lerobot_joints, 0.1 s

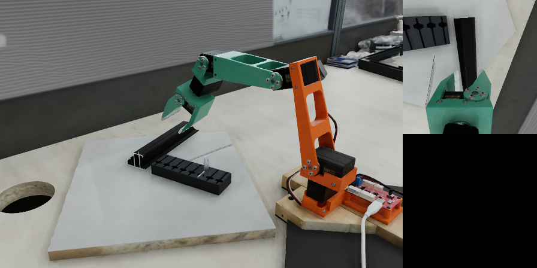R joints 33 12 -19 59 19, 220 -130 72, 43 -30 -85, 81 -29 51, 28. Camera 53 400 298, 22 -88 -42, -97 -23 -1
{"j1.pos": 33.4, "j2.pos": 12.5, "j3.pos": -18.6, "j4.pos": 58.7, "j5.pos": 19.4, "grip.pos": 33}

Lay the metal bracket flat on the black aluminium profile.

{"j1.pos": 31.1, "j2.pos": 8.7, "j3.pos": -20.9, "j4.pos": 72.9, "j5.pos": 18.1, "grip.pos": 22}
